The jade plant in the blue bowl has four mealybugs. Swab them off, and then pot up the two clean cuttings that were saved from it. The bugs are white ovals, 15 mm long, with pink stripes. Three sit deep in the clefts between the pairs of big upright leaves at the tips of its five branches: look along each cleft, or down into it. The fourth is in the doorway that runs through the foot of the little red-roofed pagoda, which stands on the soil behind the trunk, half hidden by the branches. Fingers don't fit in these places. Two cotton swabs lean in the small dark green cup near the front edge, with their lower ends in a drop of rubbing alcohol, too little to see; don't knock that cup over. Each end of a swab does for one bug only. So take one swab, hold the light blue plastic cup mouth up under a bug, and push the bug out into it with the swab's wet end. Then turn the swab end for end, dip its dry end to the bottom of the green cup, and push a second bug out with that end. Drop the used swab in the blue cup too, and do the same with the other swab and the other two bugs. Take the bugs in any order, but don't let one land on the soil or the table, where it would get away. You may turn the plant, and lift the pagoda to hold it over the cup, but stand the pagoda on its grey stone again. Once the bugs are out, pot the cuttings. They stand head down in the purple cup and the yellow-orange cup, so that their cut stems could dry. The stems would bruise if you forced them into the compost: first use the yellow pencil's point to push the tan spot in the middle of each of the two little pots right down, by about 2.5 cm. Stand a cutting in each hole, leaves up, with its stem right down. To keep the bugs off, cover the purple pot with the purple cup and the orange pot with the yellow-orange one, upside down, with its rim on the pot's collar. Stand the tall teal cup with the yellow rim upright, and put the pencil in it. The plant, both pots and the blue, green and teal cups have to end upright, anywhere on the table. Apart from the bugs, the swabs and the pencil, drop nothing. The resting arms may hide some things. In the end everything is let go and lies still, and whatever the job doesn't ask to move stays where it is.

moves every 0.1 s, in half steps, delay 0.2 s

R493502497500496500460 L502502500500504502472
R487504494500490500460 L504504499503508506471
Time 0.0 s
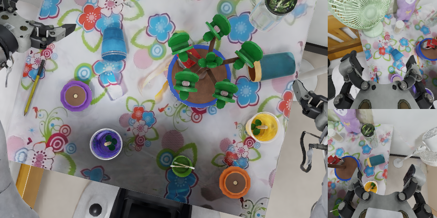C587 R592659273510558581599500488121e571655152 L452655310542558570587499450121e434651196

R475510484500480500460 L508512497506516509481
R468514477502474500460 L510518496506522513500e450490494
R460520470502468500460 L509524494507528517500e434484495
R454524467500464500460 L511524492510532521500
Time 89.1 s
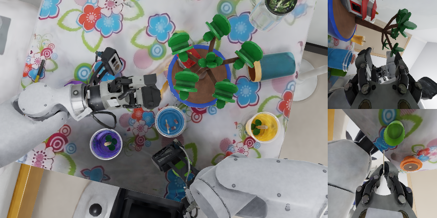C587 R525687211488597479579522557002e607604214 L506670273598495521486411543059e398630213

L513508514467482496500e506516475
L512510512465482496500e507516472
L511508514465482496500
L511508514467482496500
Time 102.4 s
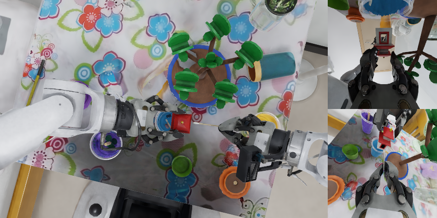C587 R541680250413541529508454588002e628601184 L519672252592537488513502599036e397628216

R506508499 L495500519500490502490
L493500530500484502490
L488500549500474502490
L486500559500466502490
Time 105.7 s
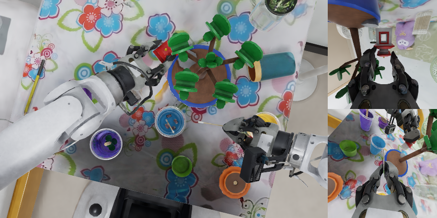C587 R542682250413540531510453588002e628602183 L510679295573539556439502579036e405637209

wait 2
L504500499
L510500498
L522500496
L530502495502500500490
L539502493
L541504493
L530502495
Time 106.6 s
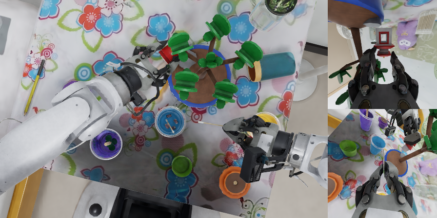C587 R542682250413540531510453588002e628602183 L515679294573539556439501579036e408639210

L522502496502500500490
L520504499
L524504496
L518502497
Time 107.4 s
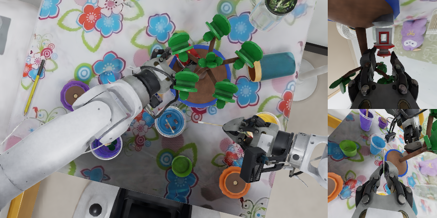C587 R542682250413540531510453588002e628602183 L524681293573538557439501579036e415642211

L504508499
L500506500e507506491
L502504498e505506491
L500504498502498498514
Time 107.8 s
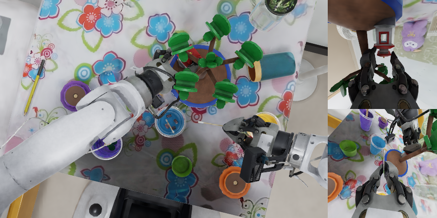C587 R542682250413540531510453588002e628602183 L525682293573538557439500579036e416643211

L500502498502500500514
L500502498500500500511
hold
hold
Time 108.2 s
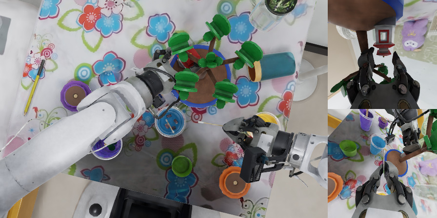C587 R542682250413540531510453588002e628602183 L525682293573537557438500579048e416644210

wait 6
R496498499499500496500 L493502495
R489494498501500492500 L488502490
R477486494499496484500 L475498482
R468482491496494478500 L464494478
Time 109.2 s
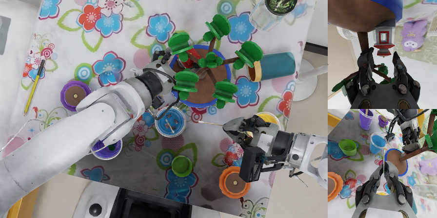C587 R542682250415543531509453588002e629601183 L524683292573538557439500579048e414643209

R460472491497494472500 L457494483499502496500
R454468490499494468500 L458492491499504494500
R449464488498492466500 L464490504501504496500
R447464487498490466500 L475490508501504496500
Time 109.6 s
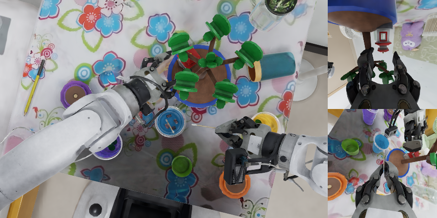C587 R536680248426561528497455589002e629597185 L516682288575536555440502580048e409641206

R447466489499490468500 L489492508
R452470490497490468500 L495498505
R461478498496488466500
R469482507498488466500e457490572
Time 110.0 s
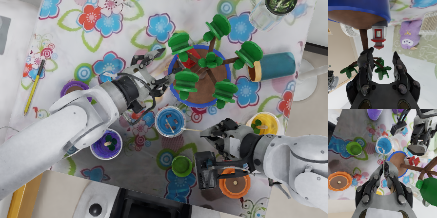C587 R529676246443579523483461591002e625594194 L513680289577535554441503581048e405639206

R478488516500490465500e451492571
R483492521498490466500
R486498523496490466500
R486500525499492468500
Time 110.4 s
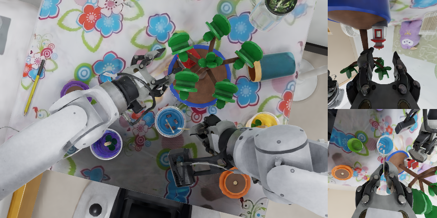C587 R526674248463591517469470590002e617591207 L513680289577534554441503581048e405639206

R483512519500494474500
R478522514499494480500
R474536504498496490500
R473540498e470534517
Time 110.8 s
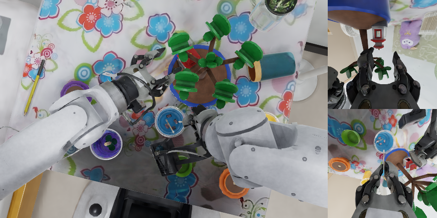C587 R523676253481597515461478590002e606589218 L513680289577534554441503581048e405639206

R479536495e479536510
R481528497
R484522499
R486518498
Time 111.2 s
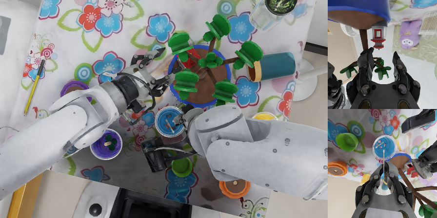C587 R519683253482597515460479589002e601593221 L513680289577534554441503581048e405639206

R489516498
R489514498
R491510497
R491508497
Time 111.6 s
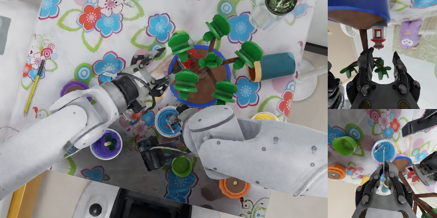C587 R518687253482597515460479589002e599596222 L513680289577534554441503581048e405639206

R492510499
R492510499
R496506499500498498514
R498502498500498498512
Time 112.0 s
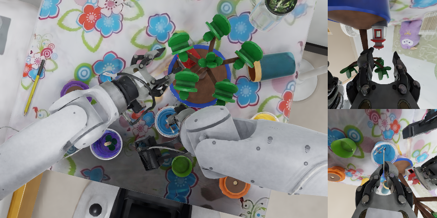C587 R517688253482597515460479589002e598597223 L513680289577534554441503581048e405639206

R498500498500498500508
hold
hold
hold
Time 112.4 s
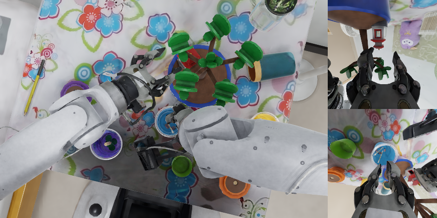C587 R516689253482597515460479589013e597597223 L513680289577534554441503581048e405638206

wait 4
L494500501498500502500
L486500502499498504500
R500498500 L484498503499498504500
R500496500 L484500501497498505500
R505486495 L488500502
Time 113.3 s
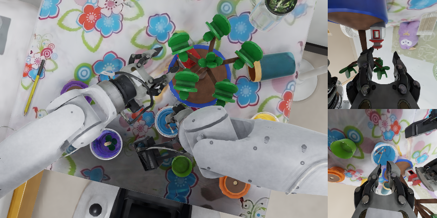C587 R516689252482597515459479589013e597597223 L511681290575536555441502580048e404638206

R511476492 L494498501
R532470484500504498500
R551468477499506496500
R562476471499508494500
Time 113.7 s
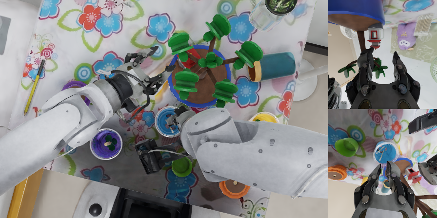C587 R519685250483597514459480589013e601595221 L509681290575538555440502580048e403637206

R568484470497508494500
R566490469497506494500
R568492472497506494500e551500453
R568494470497506496500e552504447
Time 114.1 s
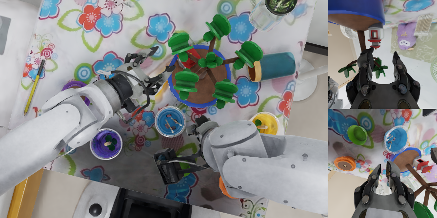C587 R530682245487598513462482591013e608591216 L509681290575538555440502580048e403637206

R566494471497508496500
R570498484498508500540
R573498500497508505540
R562500506497508505540
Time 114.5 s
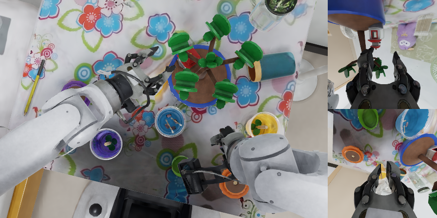C587 R544680239489599512465485592026e619590205 L509681290575538555440502580048e403637206

R553502525499506508540
R554506544498506513533
R557508551498508513518
R554508554500506514500
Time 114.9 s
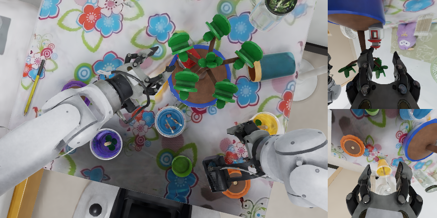C587 R554681243483598510468485594085e625590196 L509681290575538555440502580048e403637206

R552510554499506516500
R557510559499508516500
R557510559499506516500
R557510559499506516500
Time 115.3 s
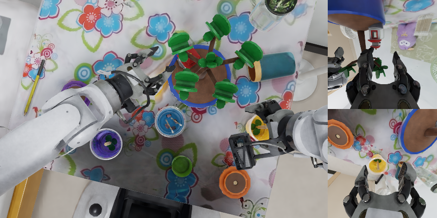C587 R564682253471595509472482594089e627590192 L509681290575538555440502580048e403637206

R555510560499506516500e491492520
R552510558499506516500e485488531
R555510562498504514500
R553510562498504514500
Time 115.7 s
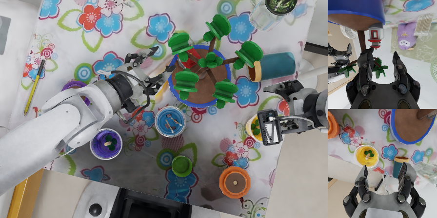C587 R574684264459591509477480595089e626591194 L509681290575538555440502580048e403637206

R545520563498504514500
R535528561498504513500
R525528555499502508500e453514561
R512528545e454512554
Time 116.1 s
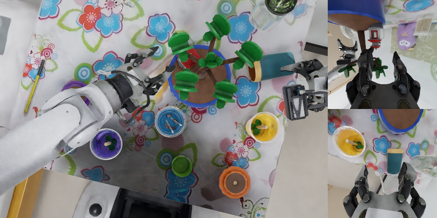C587 R582686274449586509481479596089e622592201 L509681290575538555440502580048e403637206

R506526535500500500500
R499522531
R500520522
R499516518500500502500
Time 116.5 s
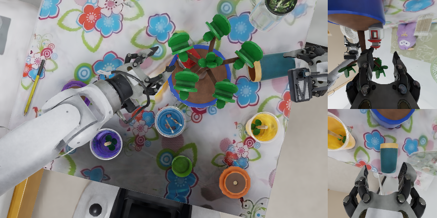C587 R584691283446584509483479596089e613596210 L509681290575538555440502580048e403637206

R498512514
R498512513
R496510511e481500517
R494510511e479502518
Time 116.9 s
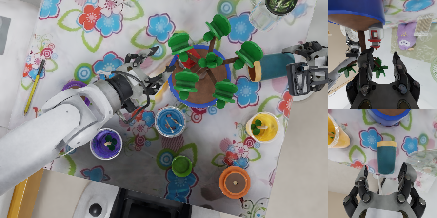C587 R584693285445583508483479596089e609599214 L509681290575538555440502580048e403637206

R500512512
R498506513
R499506504
hold
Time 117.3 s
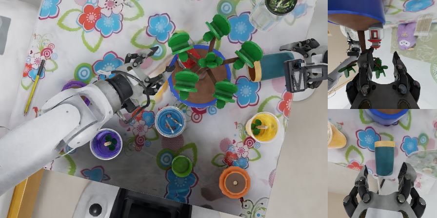C587 R584695287445583508483479596089e606600216 L509681290575538555440502580048e403637206

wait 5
R494506503
R492510503
R486518502
R483524505
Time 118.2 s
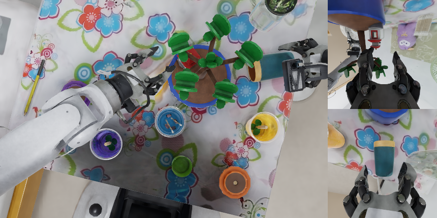C587 R583697288446584508483479596089e604602217 L509681290575538555440502580048e403637206

R478530504
R478528504
R482522503
R488514502
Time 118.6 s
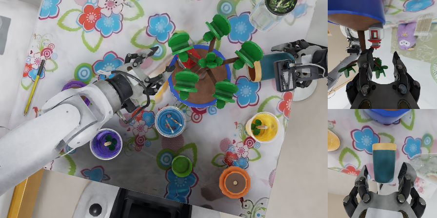C587 R580702288446584508483479596089e601605218 L509681290575538555440502580048e403637206

R490510502
R490510502
R490512504
R490512504
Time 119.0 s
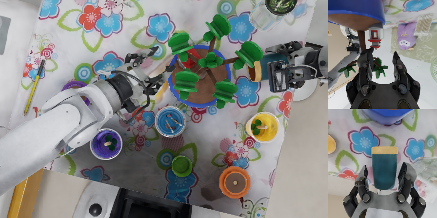C587 R578704288446584508483479596089e598608219 L509681290575538555440502580048e403637206

R492510501
R492510499
R496506501500500500492
R498502502500500500492
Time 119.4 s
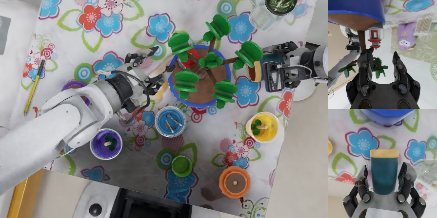C587 R576707289446584509483479596089e596610219 L509681290575538555440502580048e403637206

R500498502500500500484
R500500500500500500484
R500500500500500500484
R500500500500500500484
